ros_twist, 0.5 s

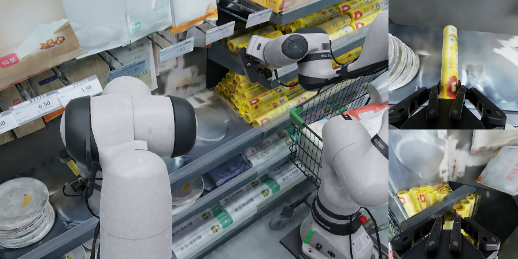R 545 -513 274, 70 -32 -63, 66 -3 75, 25. L 561 157 67, 39 -4 -92, 3 -100 6, 48. Camera -264 384 1052, 58 -45 -68, -61 -79 0

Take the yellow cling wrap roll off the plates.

right_twist: {linear: {x: 0.000, y: 0.000, z: 0.000}, angular: {x: 0.00, y: 0.00, z: 0.00}}
right_gripper: {position: 0.025}
left_twist: {linear: {x: 0.003, y: -0.042, z: -0.078}, angular: {x: 0.10, y: -0.01, z: 0.18}}
left_gripper: {position: 0.015}
